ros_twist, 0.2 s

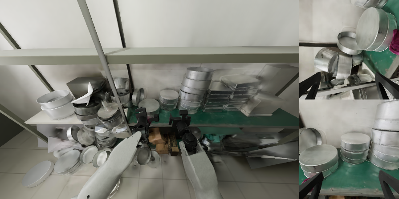R 566 -129 286, 99 0 -11, 0 -100 0, 89. L 576 110 294, 95 0 -30, -29 -18 -94, 89. Base. Camera 153 62 730, 80 0 -60, -1 -100 -1

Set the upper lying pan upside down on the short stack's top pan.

right_twist: {linear: {x: 0.000, y: 0.000, z: 0.000}, angular: {x: 0.00, y: 0.00, z: 0.00}}
right_gripper: {position: 0.089}
left_twist: {linear: {x: 0.000, y: 0.000, z: 0.000}, angular: {x: 0.00, y: 0.00, z: 0.00}}
left_gripper: {position: 0.089}
cmd_vel: {linear: {x: 0.048, y: -0.013}, angular: {z: 0.00}}
